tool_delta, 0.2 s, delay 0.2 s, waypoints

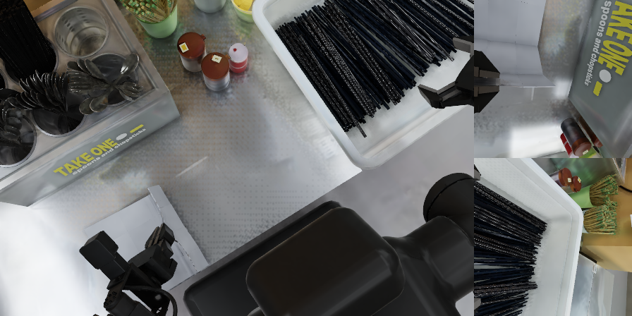R 364 1069 343, -66 58 48, 60 2 80, 107. L -142 1135 26, 13 75 65, 76 -49 42, 9. Camera 1302, 0 99 15, 100 0 0

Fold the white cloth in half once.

L509463485497500497491
